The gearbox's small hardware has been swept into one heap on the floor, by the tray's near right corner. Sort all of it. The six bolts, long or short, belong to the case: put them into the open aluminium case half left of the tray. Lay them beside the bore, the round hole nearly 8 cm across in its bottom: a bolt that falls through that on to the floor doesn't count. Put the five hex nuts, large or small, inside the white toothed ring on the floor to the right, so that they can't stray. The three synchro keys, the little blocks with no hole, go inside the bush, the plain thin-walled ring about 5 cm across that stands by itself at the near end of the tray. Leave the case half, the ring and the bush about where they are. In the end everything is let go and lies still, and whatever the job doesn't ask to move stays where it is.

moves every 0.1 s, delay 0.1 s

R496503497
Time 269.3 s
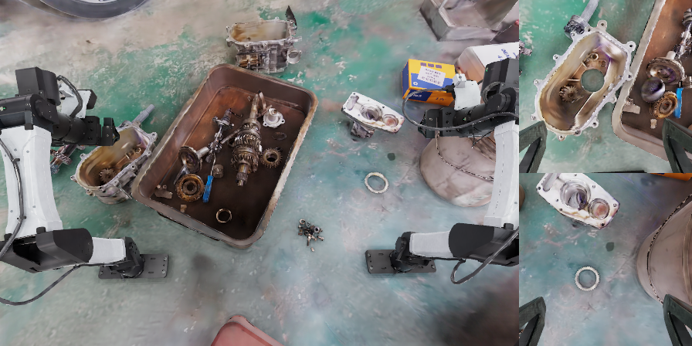C562 R616652362500587548600499502098 L395656359501590544600499500098

R492506495498500500500
R482512487497501500490
R474514481497502500490
R463521472495504501483
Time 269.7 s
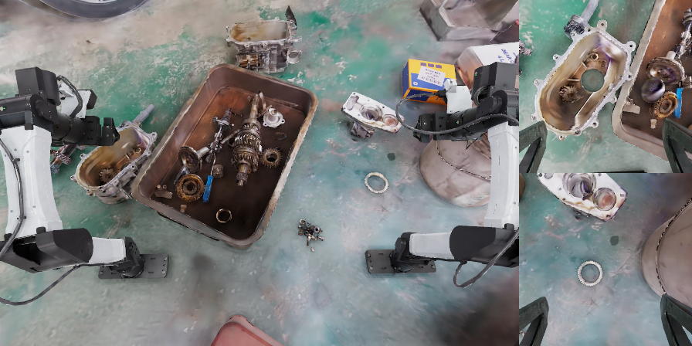C562 R612657360499590544600499504092 L395656359501590544600499500098

R457527467494506501487
R452533463492508501481
R452535461492511500486
R453536462492513500481
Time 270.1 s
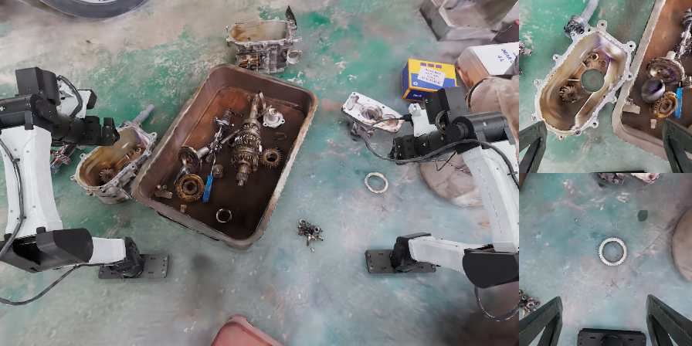C562 R594668348497594534600500510067 L395656359501590544600499500098

R454537463492515500487
R454537463492516501483
R451536464492516501489
R448536465492516501487
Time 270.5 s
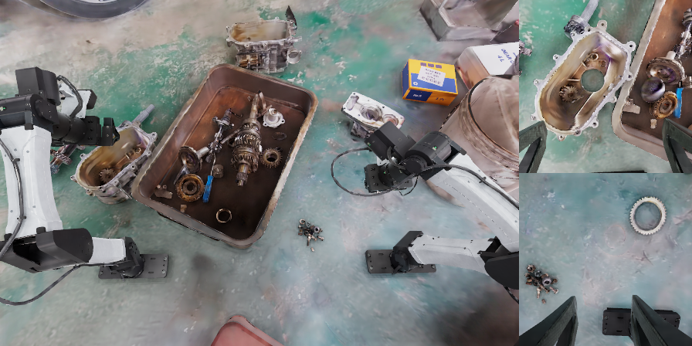C562 R576681333500598522600498509044 L395656359501590544600499500098

R446537465491515501491
R447535464491515502492
R447534462490513502495
R453529464490512502500
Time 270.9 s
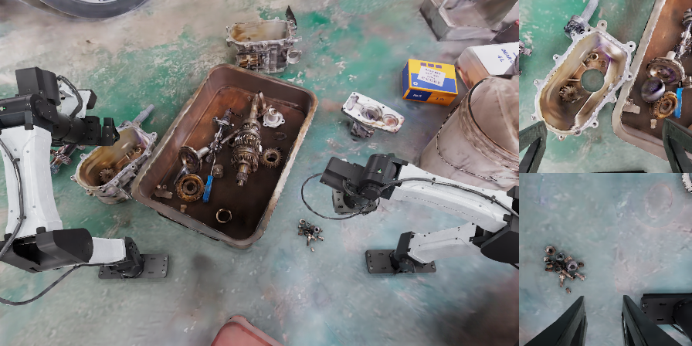C562 R557694321502599513600498503030 L395656359501590544600499500098

R458525467490511501500
R466518473492509502500
R468512478493507503500
R474504485496506504500
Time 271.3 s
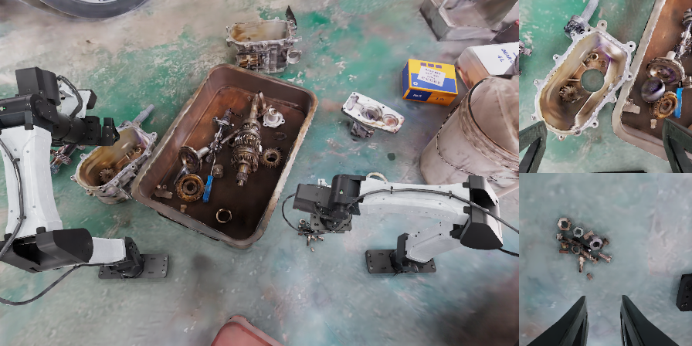C562 R546704311505600503600495497029 L395656359501590544600499500098

R477500490497505504500
R482496494499503504500
R485494497499502504500
R487493499500502504500
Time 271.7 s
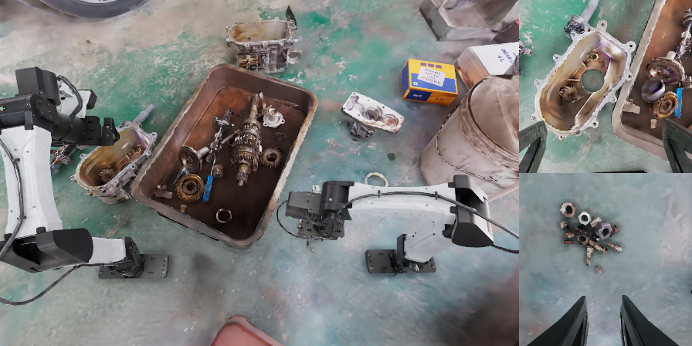C562 R543706308505600500600495493029 L395656359501590544600499500098

R488493500500501504500
R488493500500501504500
R489493500500501504500
R491495500500501503500
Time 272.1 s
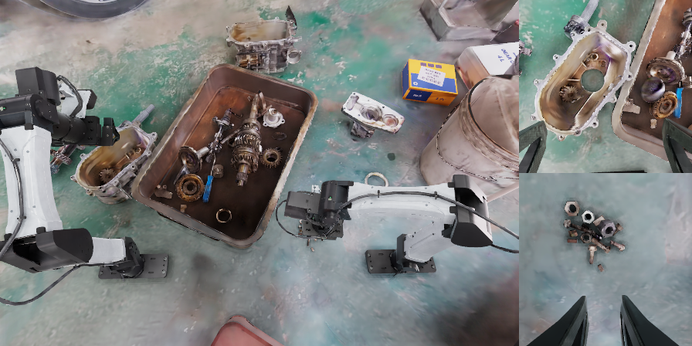C562 R541705308504600500600496493029 L395656359501590544600499500098

R495497499
R497499499
hold
hold
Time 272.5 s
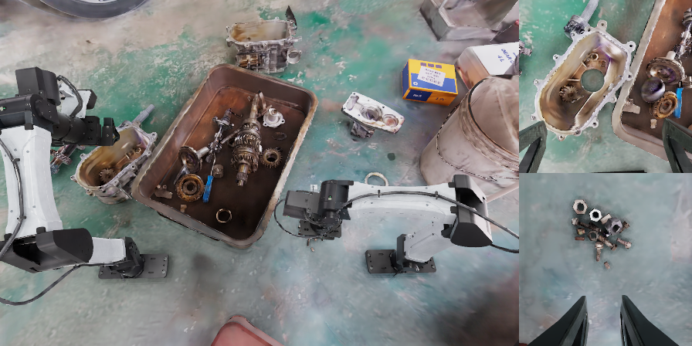C562 R540705308502600499600498492029 L395656359501590544600499500098

hold
hold
R500501501500495501510
R501502503500491501510
R504505505501479501505
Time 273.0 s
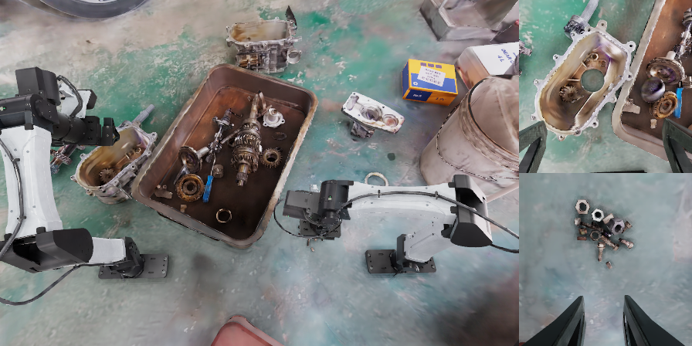C562 R539705308501600500600499493036 L395656359501590544600499500098

R507507507501470500500
R512510508502462499500
R516513510502458498500
R518513511502455499500
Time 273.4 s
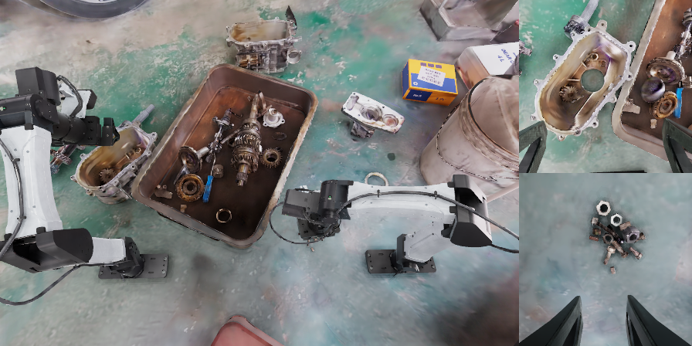C562 R537706309498600500598502520038 L395656359501590544600499500098

R517512512503453500500
R517510511503453500500
R517510511504452500500
R517511511504452499500
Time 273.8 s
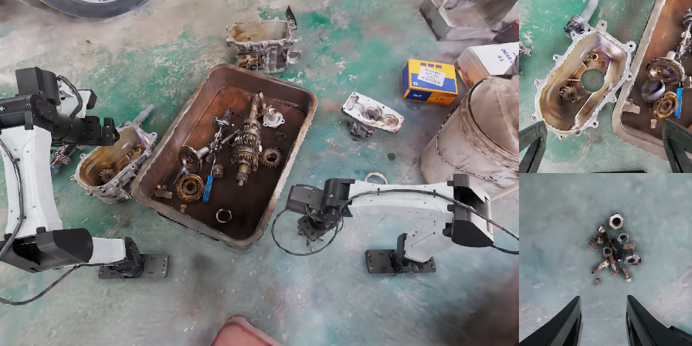C562 R539710312496600501581503559038 L395656359501590544600499500098

R518511511504452499500
R517512511504453499500
R517513510505453499500
R516513508504457499500
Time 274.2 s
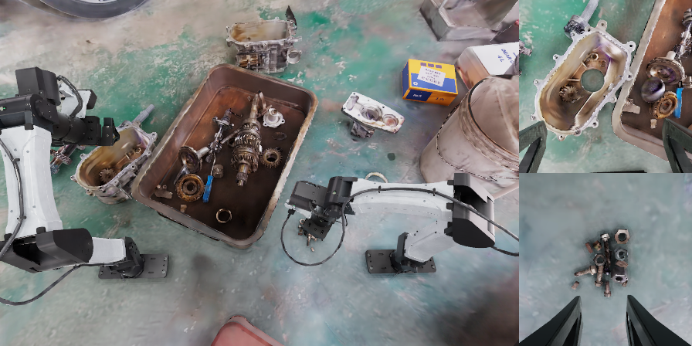C562 R540713316494600502547501588038 L395656359501590544600499500098

R516514507504462498500
R515512505503472498500
R514511503502481498500
R513508502501488498500
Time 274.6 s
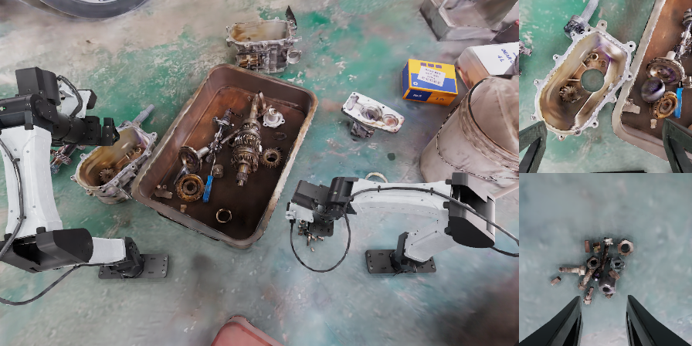C562 R541716317492600503515498599038 L395656359501590544600499500098

R513506502501493498500
R513505501500496498500
R513505501
R512504501
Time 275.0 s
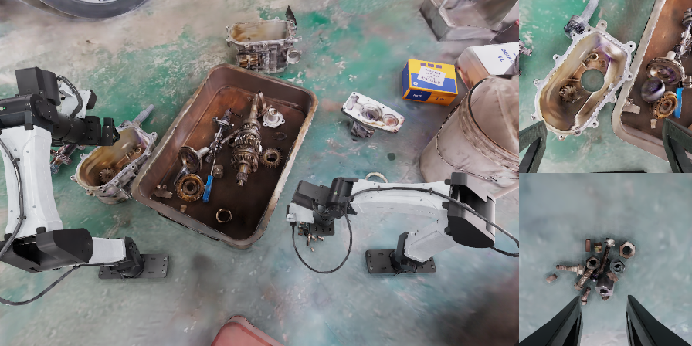C562 R541717318492600503508498600038 L395656359501590544600499500098

R512504501
R509502500
R505500500
R503500500
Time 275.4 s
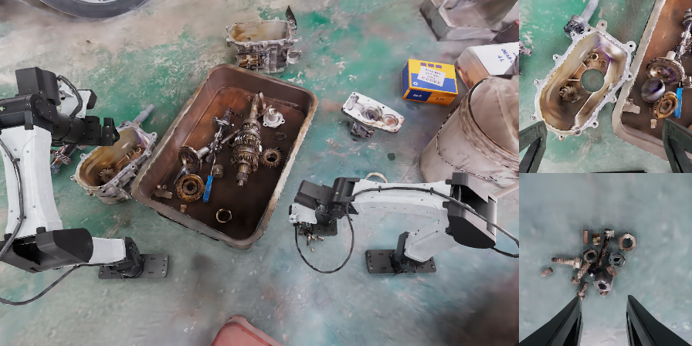C562 R544718318493600503507498600038 L395656359501590544600499500098

hold
hold
hold
hold
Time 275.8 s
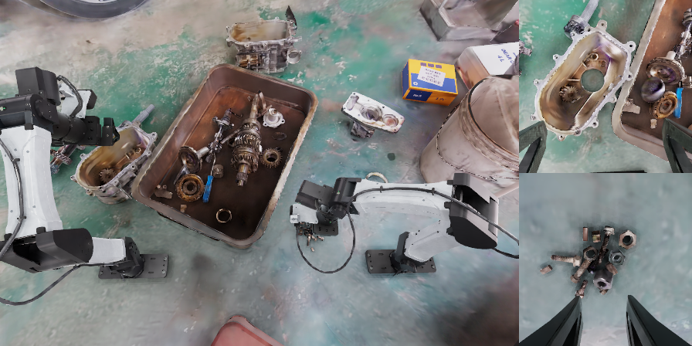C562 R544718318493600503506498600038 L395656359501590544600499500098

R503507500499501497492
R505513499498501494492
R504520499498501492500
R504525499497500491500
R502523500498500493500
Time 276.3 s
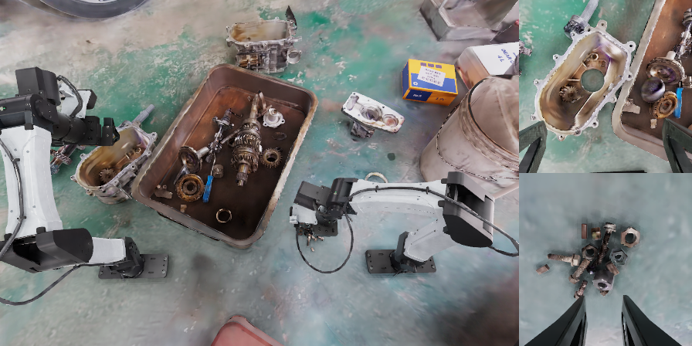C562 R545721318497600501507499600031 L395656359501590544600499500098

R502519500498500494500
R502513500499501496500
R501509499499501497500
R501506500
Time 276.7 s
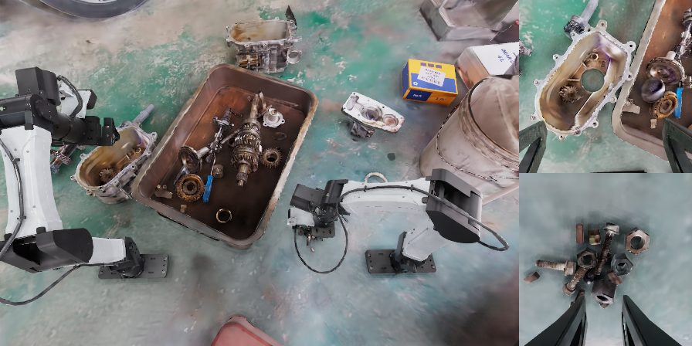C562 R545725318501600500507500600031 L395656359501590544600499500098

R501506500
R501506500
R501506500
R501505500
R500503500
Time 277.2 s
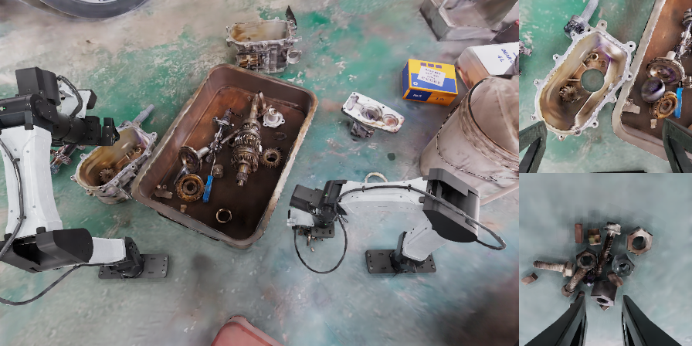C562 R546726318502600499507501600031 L395656359501590544600499500098

hold
hold
R500500500500500500470
R499499500500500500470
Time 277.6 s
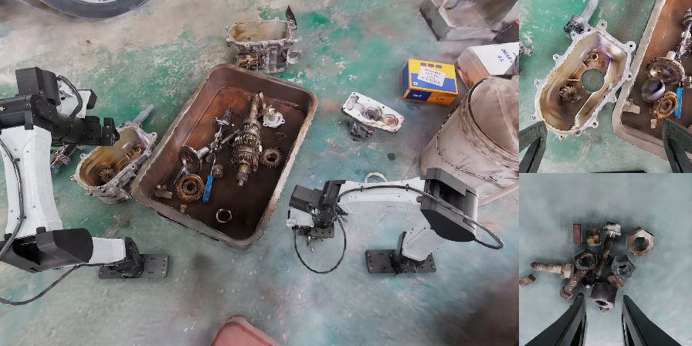C562 R546727318503600499507501600025 L395656359501590544600499500098

R499499500500500500482
R499499500500500500482
R499499500500500500482
hold
R497491501501500503490
R495482502503500507490
R493469503505500511490
R492458503507500515490
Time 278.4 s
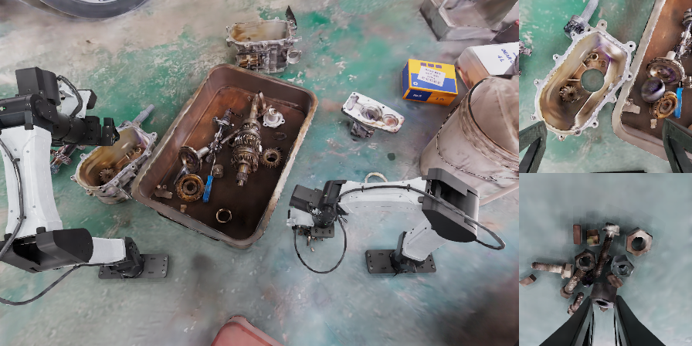C562 R545725318501600500507500600019 L395656359501590544600499500098

R498462506506500513490
R503470508505500510490
R519485517503499504490
R532494523502498500490
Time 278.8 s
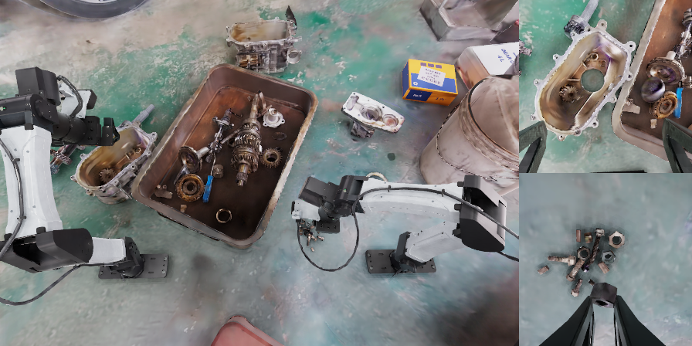C562 R545715321488599506510495599019 L395656359501590544600499500098

R550499532501497497490
R559500537501495496490
R563498542502492497490
R564498543502490497490
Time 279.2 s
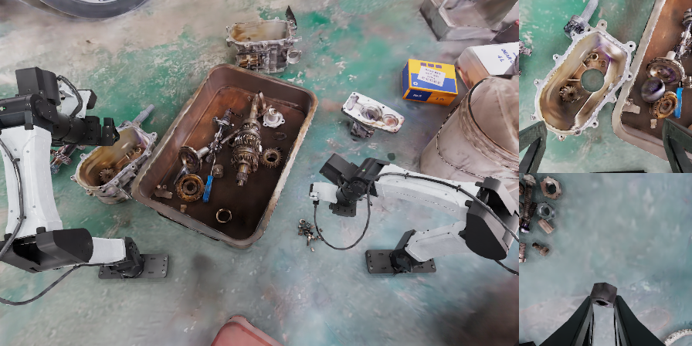C562 R561715334493599508517494598019 L395656359501590544600499500098

R564499541502488496490
R563499540501487496490
R555499538501486496490
R548497539502487497490
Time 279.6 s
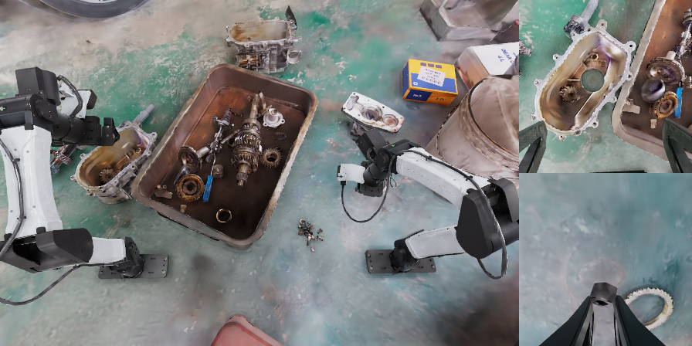C562 R584716349498600507518493598019 L395656359501590544600499500098

R537496536503487498490
R531498533503489498490
R519507524500490499490
R510515517497492499490
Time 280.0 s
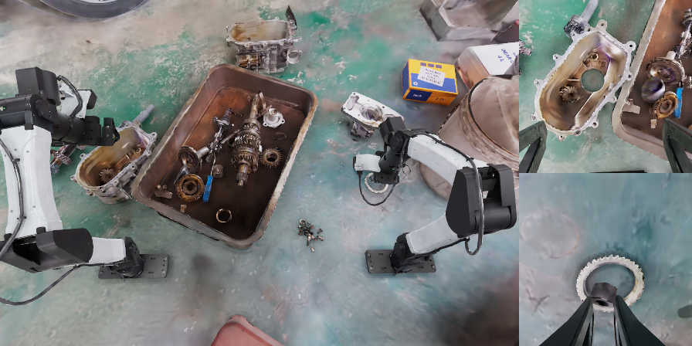C562 R598718359500600506513494599019 L395656359501590544600499500098

R503514511497494500490
R501509510498495500490
R500500510501496501490
R500496510503497501490
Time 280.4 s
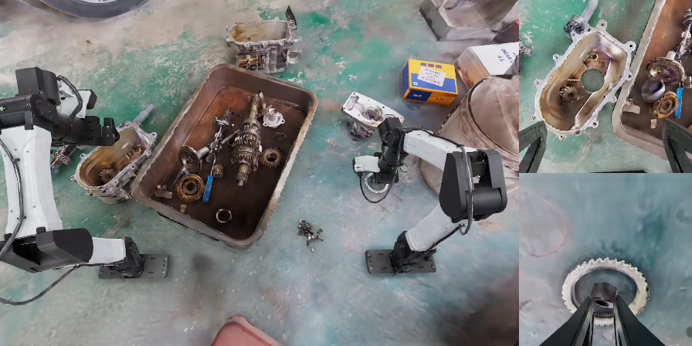C562 R599724360501600499509501600019 L395656359501590544600499500098

R500494510504498501490
R499493509504498501490
R499493508503498501490
R499494508503498501490
